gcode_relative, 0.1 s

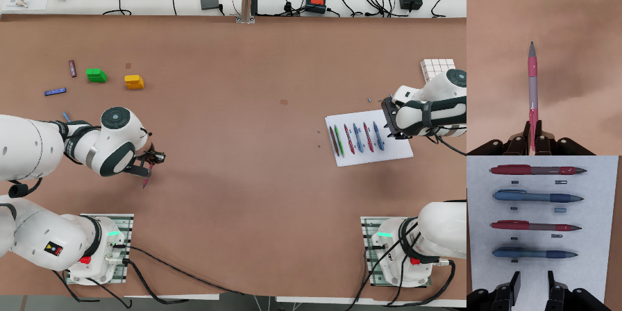R 396 -550 52, 0 1 -100, 99 15 0, 38. L 266 351 60, -2 2 -100, 23 97 1, 9. Camera -38 56 1038, 32 0 -95, 0 -100 0

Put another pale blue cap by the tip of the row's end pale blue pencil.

T1 G91 G1 X14.2 Y2.0 Z-0.2 A-0.1 B-0.1 C0.5 S37.9
T2 G91 G1 X0.6 Y-1.1 Z11.0 A0.2 B0.0 C4.2 S0.0
